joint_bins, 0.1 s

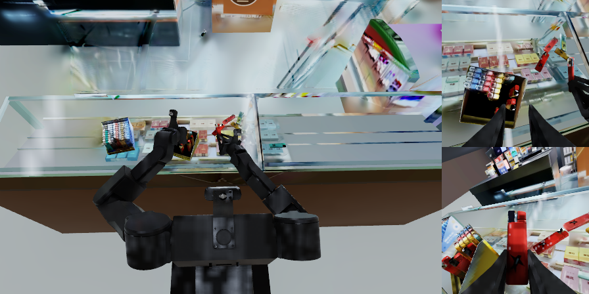R joints -23 14 41 -90 -49 -15 13, 526 -9 99, 83 52 -18, 41 -80 -43, 22. L joints 40 -34 -44 111 51 42 -67, 499 156 177, 63 -29 -72, -20 -96 21, 26. Camera -146 20 1181, 49 -2 -87, -3 -100 1

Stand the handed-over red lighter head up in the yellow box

128 130 128 130 126 133 125 29 129 132 128 127 130 128 126 88
